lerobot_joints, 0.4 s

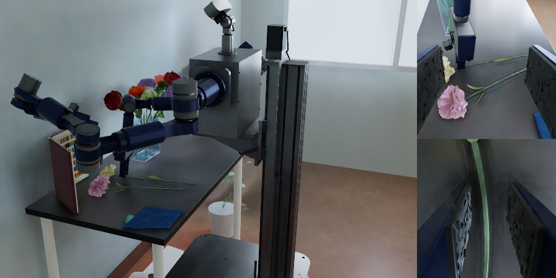R joints -49 117 67 -46 -7 86 22, 519 13 24, 14 3 -99, 21 -98 0, 22. L joints 1 31 -15 -76 -147 86 73, 456 310 345, -9 -88 -46, -100 9 1, 51. Torso joints 507. Base. Camera -493 1564 844, 35 -87 -34, -93 -37 0
{"right_j1.pos": -49.4, "right_j2.pos": 117.0, "right_j3.pos": 67.1, "right_j4.pos": -46.0, "right_j5.pos": -6.7, "right_j6.pos": 85.5, "right_j7.pos": 22.4, "right_grip.pos": 25, "left_j1.pos": 1.5, "left_j2.pos": 31.1, "left_j3.pos": -14.9, "left_j4.pos": -76.0, "left_j5.pos": -146.7, "left_j6.pos": 86.4, "left_j7.pos": 72.6, "left_grip.pos": 59, "t1.pos": 507.1, "forward.pos": 0.0, "left.pos": 0.0, "turn_left.pos": 0.0}

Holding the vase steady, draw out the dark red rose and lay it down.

{"right_j1.pos": -49.5, "right_j2.pos": 117.0, "right_j3.pos": 66.8, "right_j4.pos": -47.7, "right_j5.pos": -6.6, "right_j6.pos": 87.5, "right_j7.pos": 22.4, "right_grip.pos": 26, "left_j1.pos": 1.5, "left_j2.pos": 31.1, "left_j3.pos": -14.9, "left_j4.pos": -76.0, "left_j5.pos": -146.7, "left_j6.pos": 86.4, "left_j7.pos": 72.6, "left_grip.pos": 60, "t1.pos": 507.1, "forward.pos": 0.0, "left.pos": 0.0, "turn_left.pos": 0.0}
